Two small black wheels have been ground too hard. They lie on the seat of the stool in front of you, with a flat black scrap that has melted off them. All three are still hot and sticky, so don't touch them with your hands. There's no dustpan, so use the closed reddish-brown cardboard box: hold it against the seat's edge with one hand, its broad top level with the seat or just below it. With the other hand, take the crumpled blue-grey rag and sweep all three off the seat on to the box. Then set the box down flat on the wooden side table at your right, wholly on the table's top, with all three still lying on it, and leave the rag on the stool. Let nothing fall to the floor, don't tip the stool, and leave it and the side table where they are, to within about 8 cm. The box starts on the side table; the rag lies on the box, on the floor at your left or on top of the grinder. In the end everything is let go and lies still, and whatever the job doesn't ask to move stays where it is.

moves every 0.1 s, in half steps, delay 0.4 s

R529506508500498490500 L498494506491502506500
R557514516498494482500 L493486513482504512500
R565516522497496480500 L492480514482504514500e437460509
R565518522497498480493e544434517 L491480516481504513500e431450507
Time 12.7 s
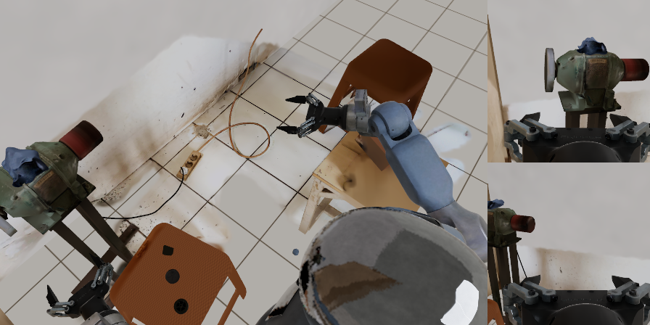C558 R527704417407525528528497596104e639713322 L401708308433526570572500569103e470716172

R568518522498496479493e546426518 L493484517478504514500
R565520519498496479494 L493480517483504513500
R565520522498496479495 L494484518482506512500e440444511
R568518522496496478500 L493484517479506512500e419406506
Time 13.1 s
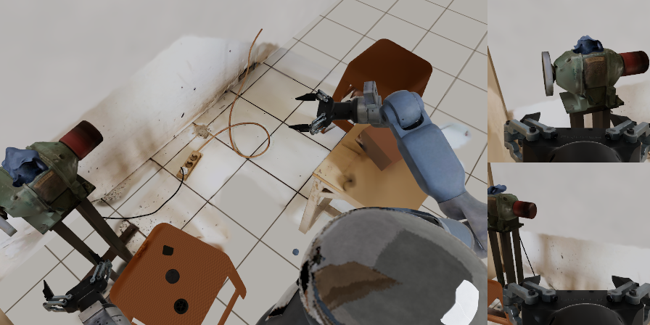C558 R537706419410536524524495597103e643706325 L400706310432529568573513567103e463712174

R564514521497496480500 L488480513481504513500
R565514519497496480495e520440517 L491480516481506513500
R568516522498496479495e522432518 L491482516478506514500
R565516519498496479500 L488480513481504513500
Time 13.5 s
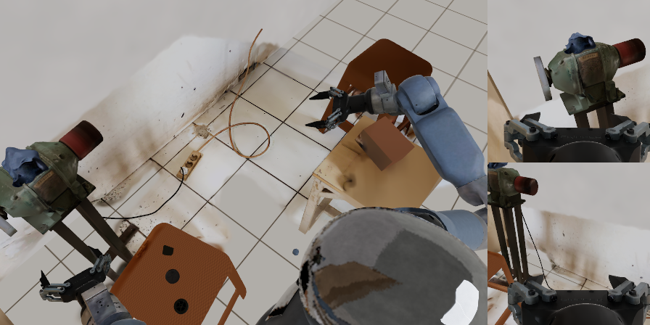C558 R550709423415550520519493598096e650694328 L399703313432533566574528561103e452703177

R565518519498496479495 L490482515481506513500
R568516522498496479500 L490484515478508514500
R564514521498498482500e507444517 L486480512481506513500
R565514519498496482500e507438517 L486480512481506513500
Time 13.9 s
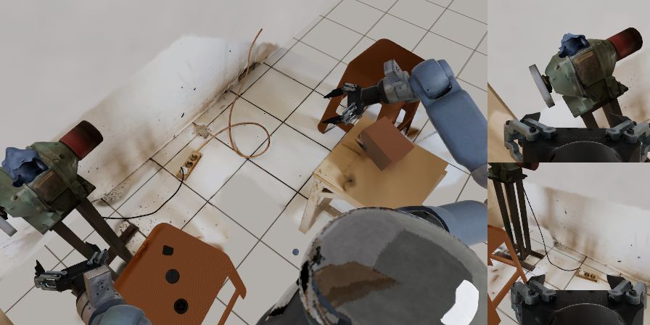C558 R564712427424563515514492599090e653681333 L398700316432537563573544553103e438682180

R572520520496496478500 L490482515478506514500
R565516519497496480500 L488482513481506513500
R562514520497496480493 L485480514481506513500
R568514522498496479493e497446522 L486484512479508512500e499392536
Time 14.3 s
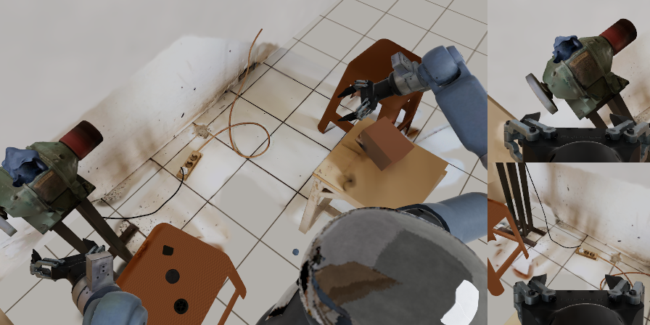C558 R577715430433574512508492599087e654673337 L396698319432541561571557541103e431663185

R562512520498496482495e496442519 L486480512481508513500
R569516517498498479495 L483482510479506512500
R570516518496496478500 L488486513477508511500e514404542
R562512517497496480500 L486480512482506512500
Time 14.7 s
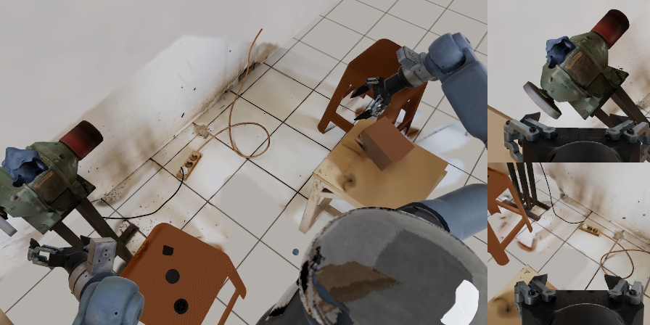C558 R590718434444583508503492600082e653665341 L395695323432545559569567528103e429644192

R562512520497496480495e488462523 L485482511482506512500
R568514519498496479495e485460524 L486488512479508509500e526416543
R566516518498496479500 L485484511480508510500e528422540
R564514517497496480495 L483482510482508512500
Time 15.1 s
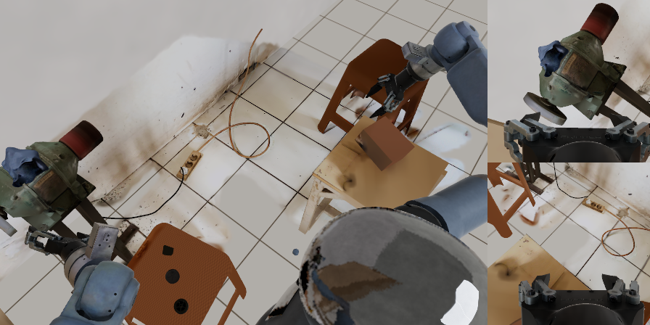C558 R602721437456590505499494600078e652658345 L394693325432548556565575515103e431628199

R568514519498496479500 L486486512480508510500
R562512517498496482500 L486486512481508509500e536436543
R563512515497496480500 L485484514480508510500e541434546
R569514517496496478500 L482482512479508512500
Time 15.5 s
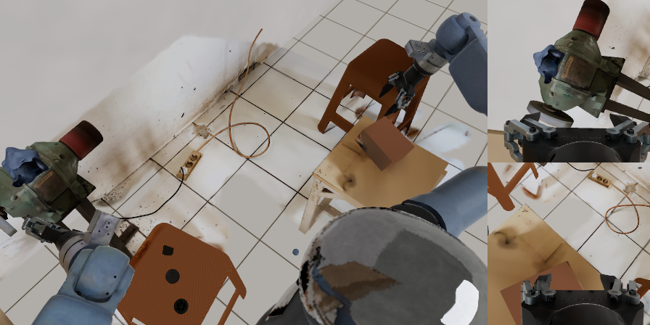C558 R615724441470595502494496600073e649652350 L392691328433551553560580500103e435613207

R563514515497496480500 L485484511481508509500
R536508508500498490500 L483486513479510509500e550442550
R510502503 L482484519473514513500e566432567
R504498501 L477476518472516515500
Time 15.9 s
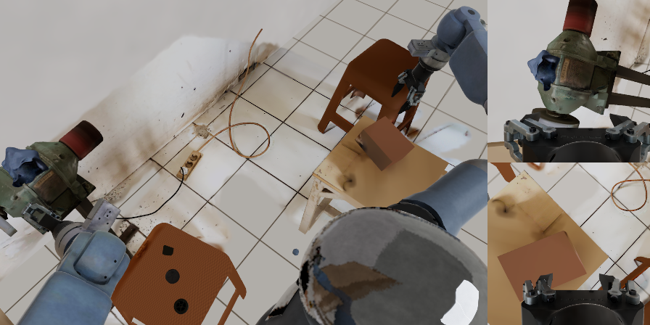C558 R629727445486599500489499599070e645649355 L391689332433555550554582481103e443600217

R502500501 L477478518472514512500
L479480519472514512500e556464562
L481480523472516512500e555470561
L476480520472516512500
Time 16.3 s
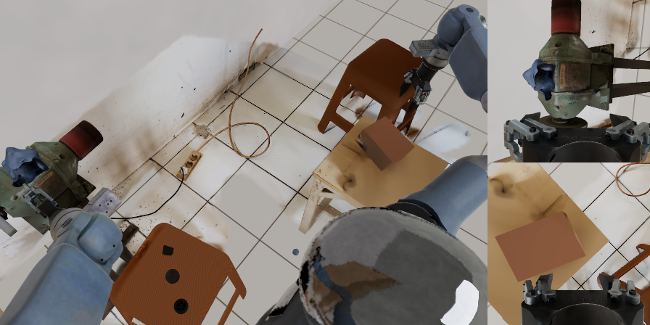C558 R634727446490599499488500599070e644648357 L389687335435560547545580461103e453591228

L478482521473516510500
L479484522474518509500
L479482522474518509500e496508519
L478484521474518509500e482516512
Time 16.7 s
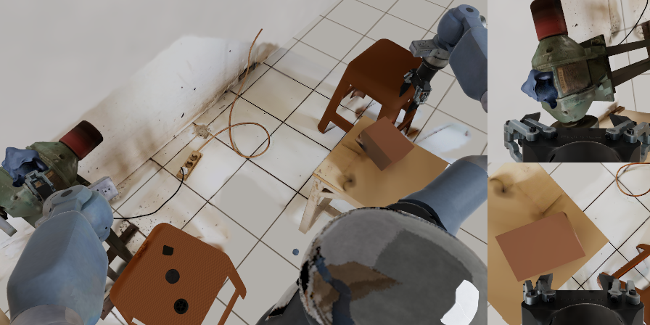C558 R634727446490600499488500599070e644648357 L386685340436565541533572439103e461585239

L486492530477520505500
L485492528475520507500
L483490524474520509500e483520520
L479490522474518506500e469526512
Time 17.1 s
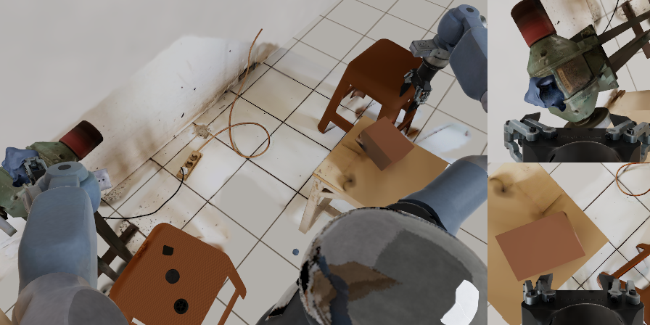C558 R634727446490600499488500599070e644648357 L383683344437569536519559422103e464586245

L487494528476520503500
L485490531477522505500
L481492526477520505500e475528521
L479494522475520504500e464536516
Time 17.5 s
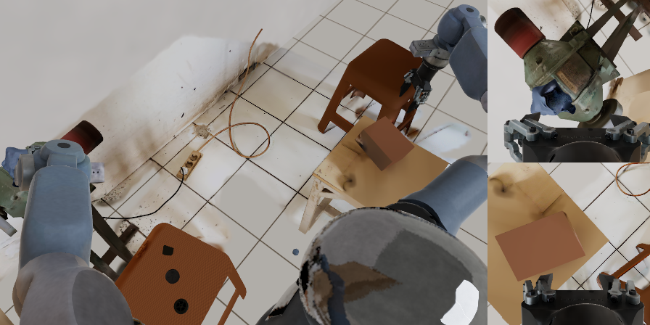C558 R634727446490600499488500599070e644648357 L380682348439573531504542409103e462589250

L486498530477522501500
L486494530480520503500
L485494521483516503500e476534517
L485496514486514502500e467536506
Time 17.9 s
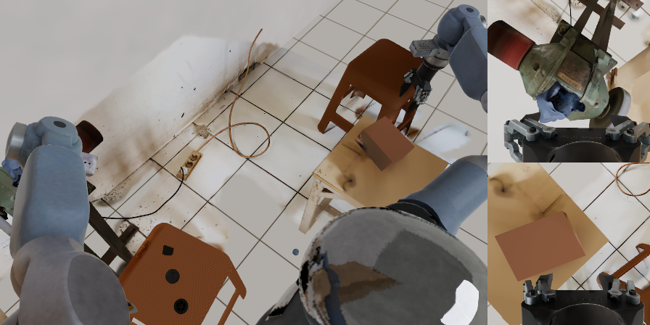C558 R634727446490600499488500599070e644648357 L377681353442577527487523404103e458594255

L496500512494508498500
L497500510493506500500
L493498513489510502500e480528510
L490498515489512502500e476534510
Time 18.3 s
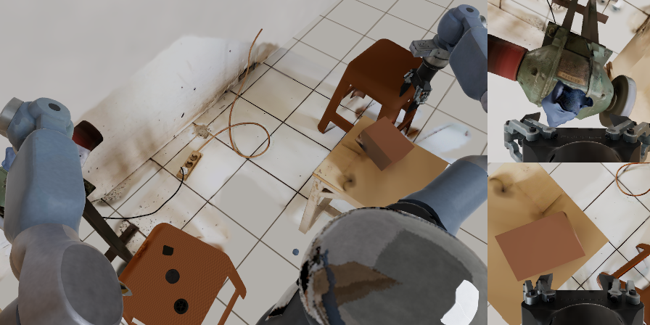C558 R634727446490600499488500599070e644648357 L375680357444579524473510404103e454600259

L496502517491512499500
L496500509496506499500
L498498506e495510504
hold
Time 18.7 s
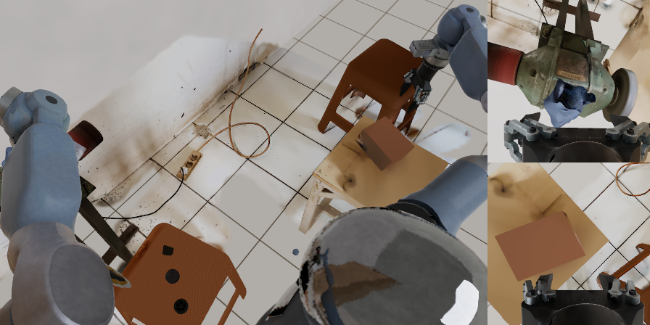C558 R634727446490600499488500599070e644648357 L374680360445581522466502406103e451604261

hold
hold
hold
hold
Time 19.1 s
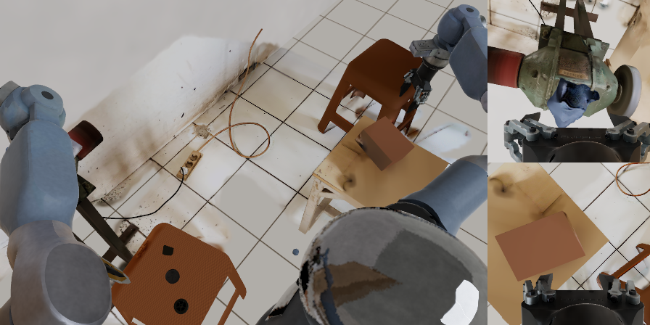C558 R634727446490600499488500599070e644648357 L373680361446581522464501407103e450607262

L484516508500498500500
L469534520500496500500
L466546520
L466544517e477560523
L466540513e474560516
L475546514
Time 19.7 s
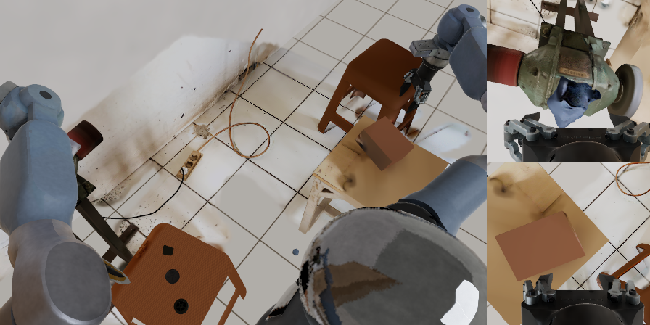C558 R634727446490600499488500599070e644648357 L370683363446581521465501406103e448611264

L482534512
L487522508
L492508504500500500495
L497502500499500502495e494514501
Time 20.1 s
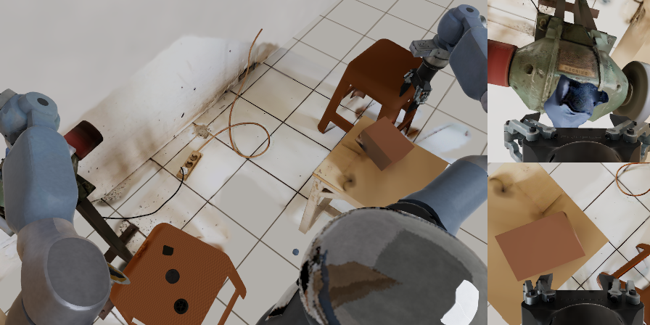C558 R634727446490600499488500599070e644648357 L364690365445581520465500406103e445620268

L500498500499500502495e494510498
L507504505501500498495
L505504503501500498495
L502502501500500500495
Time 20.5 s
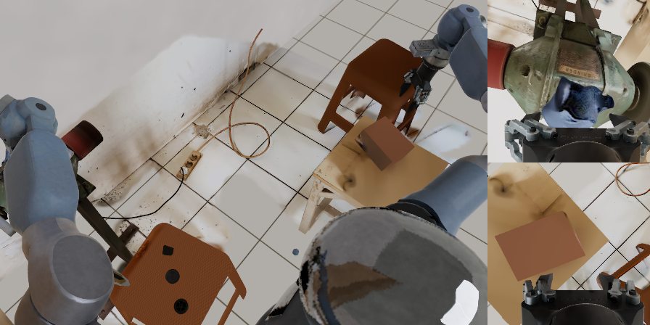C558 R634727446490600499488500599070e644648357 L361694366444581520465499406100e444624270

L502500501500500500495
L502500501500500500495
L502500501500500500495
L502500501500500500495
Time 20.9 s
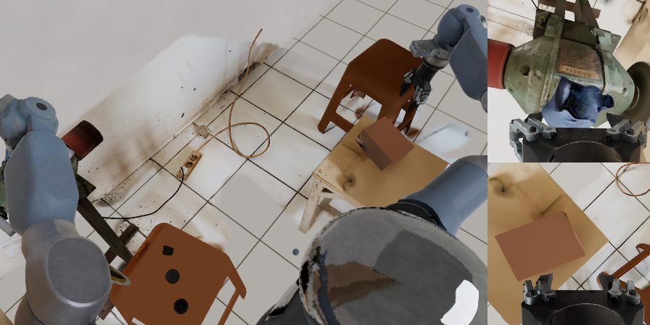C558 R634727446490600499488500599070e644648357 L362694366445581520466500406094e444625270

L502502501500500500495
L502502501500500500495
L500502500500500500495
L502484501500500500508
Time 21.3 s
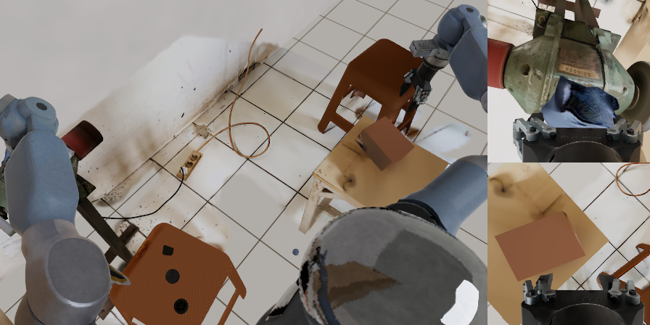C558 R634727446490600499488500599070e644648357 L362694366445581520466500406089e444625270

L503466500
L507446497
L506434495
L505456496e497490488
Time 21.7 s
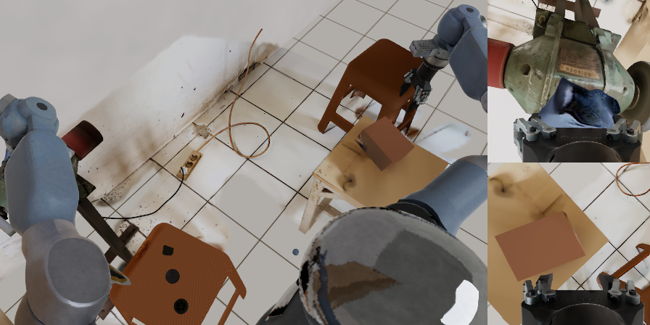C558 R634727446490600499488500599070e644648357 L362694366445581520466500406088e444624270

L500482500e493504493
hold
hold
L497496498
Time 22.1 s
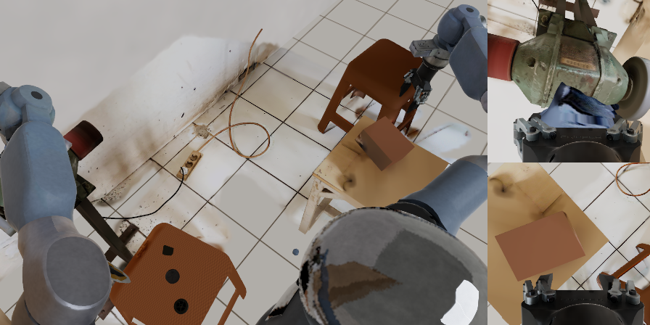C558 R634727446490600499488499599070e644648357 L364685366445581520466499406088e445622269

L497494498
L497496498
L497496498
L498496499
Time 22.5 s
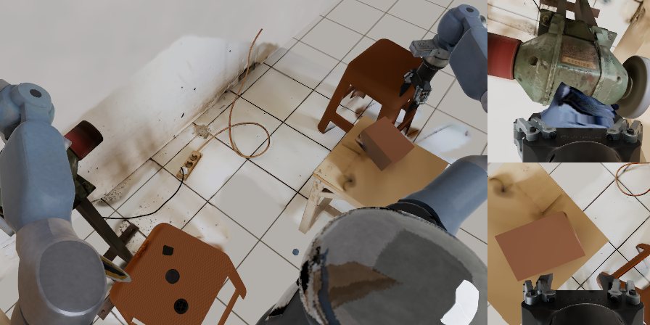C558 R634727446490600499488499599070e644648357 L364685366445581520465500406088e444622269

hold
hold
hold
hold
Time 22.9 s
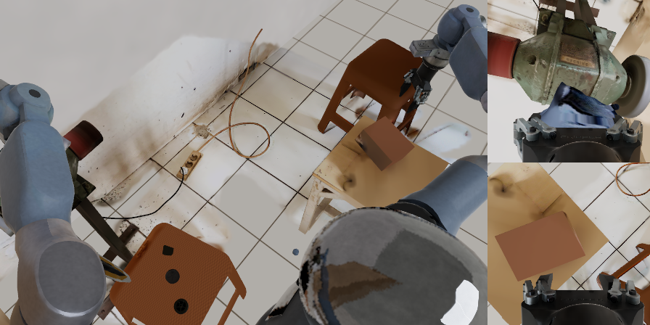C558 R634727446490600499488499599070e644648358 L364684366445581520466500406088e444622268

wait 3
R500524517500500497500 L510496493
R499548536500500493500 L522492483502498501500
R501560540500502490500 L527488480
R504538525500502493500 L522494486
R508538523500502493500e476524527 L522496486499498502500e487498476
R506550533500500493500e464528536 L524494480e483498468
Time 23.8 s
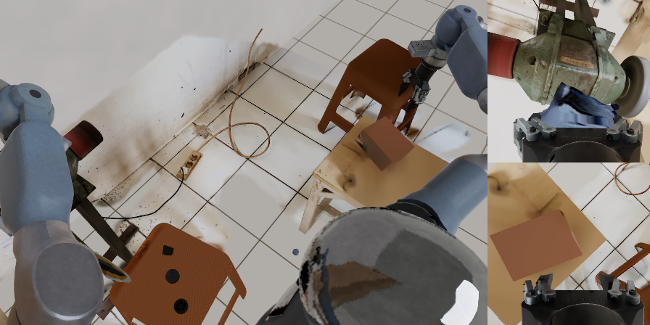C558 R633732450492600500488499599070e641649360 L365683364444581520467501406088e443620266

R493558541500500493500 L534498483502500501500
R500534524 L523498489
R508540503 L533502477500494497500
R504558498 L546506459502486494500
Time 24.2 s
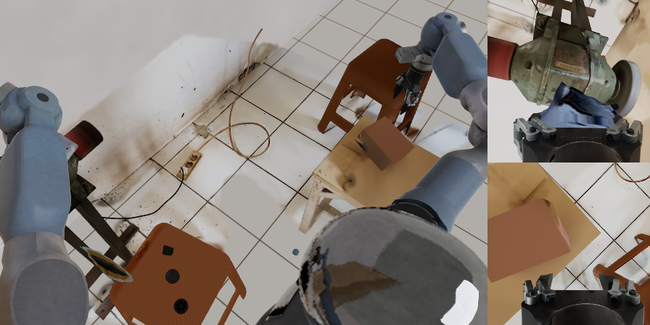C558 R634742457498600500488500599070e635653367 L370681360443580519468500405088e442617260

R482542487 L553510454501486491500
R464514484498498499500 L555518454500486490500
R465502490 L539516469499490494500
R459500493500494500500 L539516469501490496500
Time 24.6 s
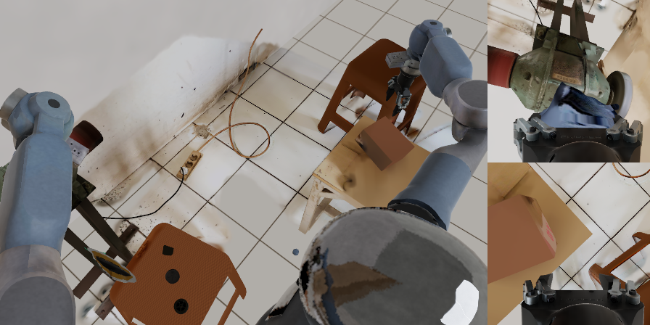C558 R632752460499600501489499599070e630655372 L376681354443580517474502403088e440614254

R451498492 L547520458501484491500
R454500496500494503500 L537518465500488493500
R456500493500494503500 L534522470502490494500
R452500488499496502500 L542532461501486491500e510478483
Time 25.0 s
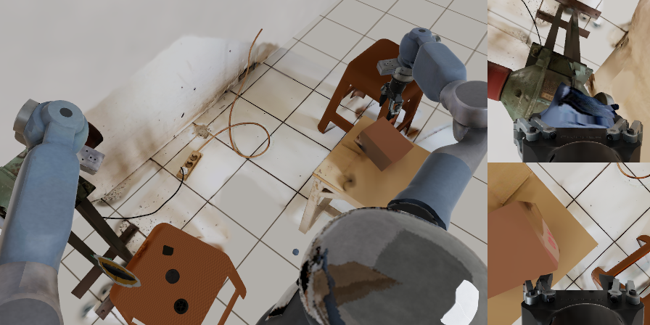C558 R627754458501600500488500599070e630655372 L385685347446583512484504401088e439612248

R455500490 L536526467500488493500e514472490
R456500486499494502500 L526526467498488496500
R452500481500494500500 L532540462500484493500
R459500485 L527534470500488493500
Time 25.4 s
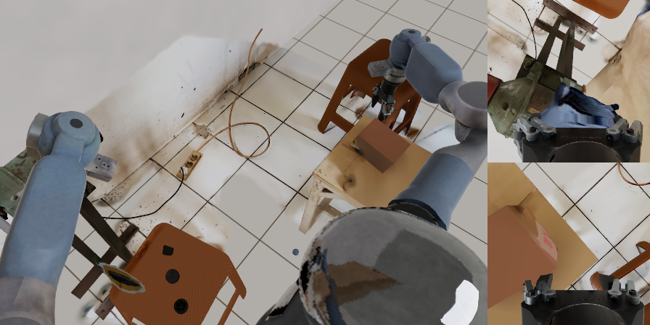C558 R618754457501600500485500599070e631655371 L394690339451587508495506400088e439610244

R458500483499494502500 L527540470499488492500e507488497
R456498476 L530550465500484490500e507488497
R461498479499494502500 L519538470498488496500
R465500477499494502500 L521540471499488494500
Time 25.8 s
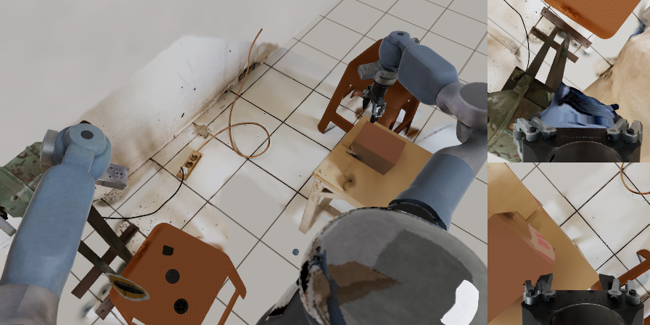C558 R611754454501600500482500598070e632654370 L400695333454589504505506400088e440608242

R464500472500496500500e514508488 L528552468501484491500
R464500474e513510489 L524550470500488493500
R460500469499494502500 L525552471500488493500e500500500
R461500465499494502500 L529558469501484491500e500502500
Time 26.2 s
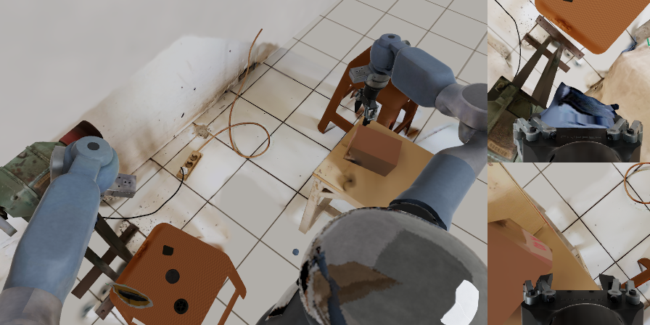C558 R605754451501600500480500598070e633654369 L405702328458591500514506401088e440607242

R469502468499494502500 L519544470497488493500
R471502465499494502500 L520548472499486492500
R469500458500494500500 L524558470501482491500
R474500467 L522548476500488493500
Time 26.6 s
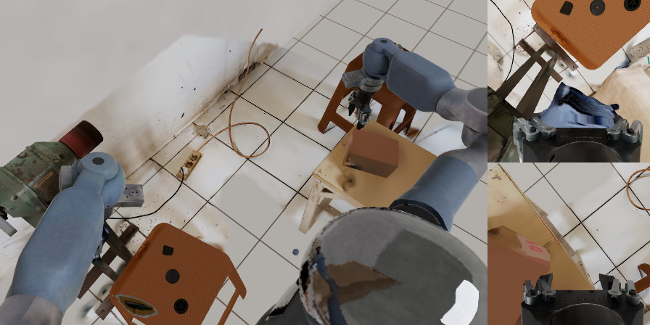C558 R598754445501600501477500597070e636655367 L411713322464593497527507404088e439609240

R474500464 L521550478499488492500e497508505
R474500457499496502500 L522560476501484491500e494512505
R478500465499494502500 L512546477499488494500
R481500464499494502500 L515550479499490492500
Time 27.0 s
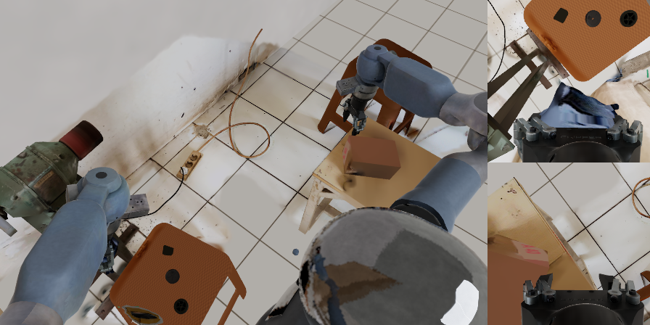C558 R593754440501600501474499597070e638655365 L415722317469595494536506407088e437612240

R481500454500496500500 L516562482501486491500
R484502461 L514554483500488493500e495516511
R488502479 L514554488500488493500e497514518
R499502492 L508562489500486493500
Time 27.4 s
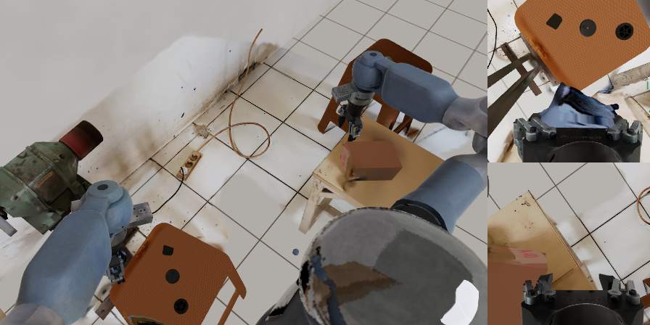C558 R589754432500600501471499596070e640655362 L419732313475597492546504411088e435615241

R501502496 L504548488499490494500
R509476509497498500500 L504544491499490494500
R519450521 L505552493502486494500e498516520
R515452528 L507550490500488493500e503508524
